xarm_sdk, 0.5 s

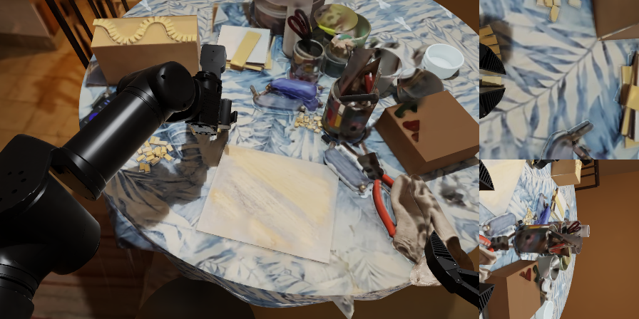R 371 -331 196, 93 25 -26, 26 -97 0, 94. L 680 58 22, 46 -4 -89, -7 -100 0, 16. Camera 153 -14 692, 54 2 -84, 4 -100 0
right.set_servo_cartesian([371.2, -331.4, 196.3, 179.1, -75.0, 15.7])
right.set_gripper_position(850)
left.set_servo_cartesian([679.7, 58.5, 22.2, 179.8, -27.6, -4.2])
left.set_gripper_position(140)

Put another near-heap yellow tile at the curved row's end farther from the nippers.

left.set_servo_cartesian([670.2, 77.5, 46.4, 179.7, -26.3, 2.6])
left.set_gripper_position(141)
